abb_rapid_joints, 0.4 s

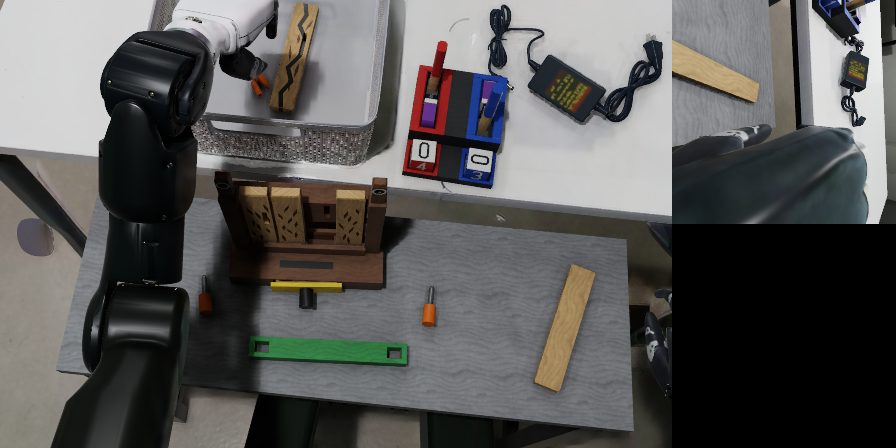R joints 9 -26 -2 -20 -61 4 -2, 398 -300 42, 74 38 -55, 62 -7 78, 22, tips -29 87 167, -31 134 176, -32 98 117, -51 101 113, -69 103 108. L joints -59 10 11 16 76 -7 -66, 609 164 189, 18 -15 -97, 96 -18 21, 28, tips -12 97 168, -14 144 179, 0 104 118, 20 108 119, 38 109 119. Camera 150 50 875, 36 3 -93, 8 -100 0
T_ROB_R: MoveAbsJ [8.6,-25.6,-1.8,-20.2,-61.3,4.2,-2.2], vmax, fine, tool0;
T_ROB_R: g_MoveTo 22.3;
T_ROB_R: Set_thumb [-29.0,87.4,166.6];
T_ROB_R: Set_index [-31.1,134.1,175.9];
T_ROB_R: Set_middle [-32.5,97.8,116.8];
T_ROB_R: Set_ring [-51.2,100.5,112.9];
T_ROB_R: Set_little [-68.8,102.9,107.6];
T_ROB_L: MoveAbsJ [-59.3,10.5,10.7,16.1,75.7,-6.7,-66.1], vmax, fine, tool0;
T_ROB_L: g_MoveTo 28.2;
T_ROB_L: Set_thumb [-12.3,96.8,168.4];
T_ROB_L: Set_index [-13.9,144.1,178.5];
T_ROB_L: Set_middle [0.2,104.3,117.6];
T_ROB_L: Set_ring [19.8,107.6,119.2];
T_ROB_L: Set_little [37.6,109.4,119.4];

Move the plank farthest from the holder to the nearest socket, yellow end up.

T_ROB_R: g_MoveTo 28.4;
T_ROB_R: Set_thumb [-29.0,87.5,166.5];
T_ROB_R: Set_index [-31.1,133.7,175.8];
T_ROB_L: MoveAbsJ [-50.2,17.7,18.7,12.0,46.2,-2.3,-72.2], vmax, fine, tool0;
T_ROB_L: g_MoveTo 34.0;
T_ROB_L: Set_thumb [-12.3,97.5,168.2];
